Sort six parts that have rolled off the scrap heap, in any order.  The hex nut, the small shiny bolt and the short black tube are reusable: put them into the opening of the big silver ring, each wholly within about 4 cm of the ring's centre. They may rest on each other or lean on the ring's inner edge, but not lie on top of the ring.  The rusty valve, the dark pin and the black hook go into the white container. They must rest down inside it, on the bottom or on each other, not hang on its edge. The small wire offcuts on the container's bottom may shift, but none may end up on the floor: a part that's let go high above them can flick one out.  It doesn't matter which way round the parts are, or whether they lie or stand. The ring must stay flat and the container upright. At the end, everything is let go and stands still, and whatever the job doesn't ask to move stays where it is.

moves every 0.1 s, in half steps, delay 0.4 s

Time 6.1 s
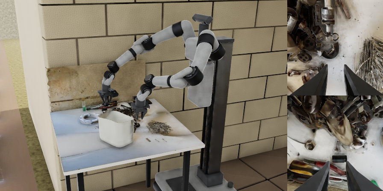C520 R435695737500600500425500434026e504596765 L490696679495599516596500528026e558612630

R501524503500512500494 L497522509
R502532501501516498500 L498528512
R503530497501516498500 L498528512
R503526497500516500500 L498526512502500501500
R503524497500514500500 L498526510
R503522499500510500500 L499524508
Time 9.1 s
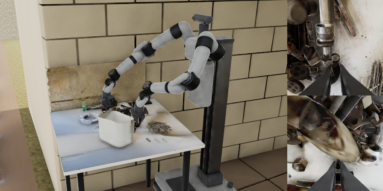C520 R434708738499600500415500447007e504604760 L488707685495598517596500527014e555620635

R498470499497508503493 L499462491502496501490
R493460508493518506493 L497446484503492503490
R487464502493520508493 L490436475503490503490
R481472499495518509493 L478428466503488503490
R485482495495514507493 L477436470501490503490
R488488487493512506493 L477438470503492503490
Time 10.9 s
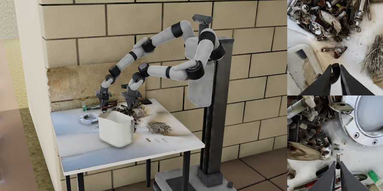C520 R426696726482598489405479478007e504599762 L475671664487597521589502546014e559602626

R478502479491520507493 L465482455505490504490
R476502472491522507493 L462486452505488504490
R479504471491520507493 L465488468507490505490
R480506473491520507493 L471496479507490505490
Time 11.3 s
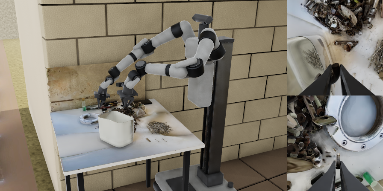C520 R421696722474596487404473490007e504601758 L468667653484596522585502553014e559600625

R480506478491520507493 L475494482504490506490
R483506483493522508493 L480500484505488504490
R487506484493520508493 L481502487505488504490
R488506485493520508493 L481498487507488505490
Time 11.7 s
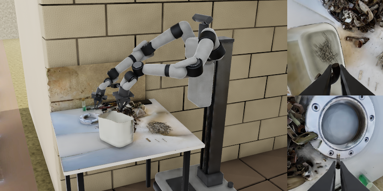C520 R417695716467593484406467504007e503604753 L463664645480595523580503559014e558600626

R487506489491522507493 L484500490505488504490
R495506496494514504493 L491500497505492504490
R497506497497510503493 L489500500505492504490
R494504500496512505493 L489498496506492502490
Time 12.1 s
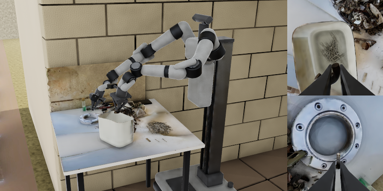C520 R413695712459590484410462519007e503606748 L460665641476594523576503565014e557602626

R494506493494514504493 L489496496504492501490
R499506497497508501493 L493496502504494501490
R497506501499506502493 L492496504503496503490
R493504502499510504493 L492498499505494504490
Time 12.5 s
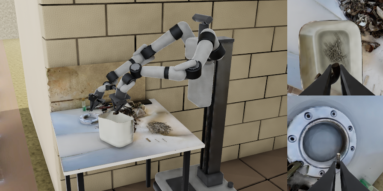C520 R411695710453587484414459530007e504608745 L458665638473594523572503570014e556603627

R494506500497512503493 L490498498505492504490
R497506497497508503493 L491498497504492501490
R500508500 L493498502
R501508509 L495496507
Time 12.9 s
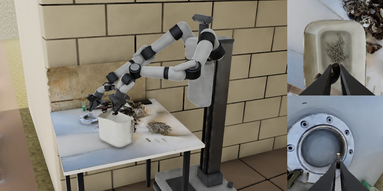C520 R410695709450585485417458537007e504609743 L457665637471593523569503572014e556604627

R501506509 L495494507
R501504509 L496494505
R501504509 L496496505
R500502506 L499498504
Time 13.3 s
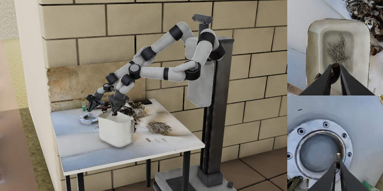C520 R409695708448584485418457539007e504609741 L456666636471593523567503574014e556604627

R501502504
hold
hold
hold
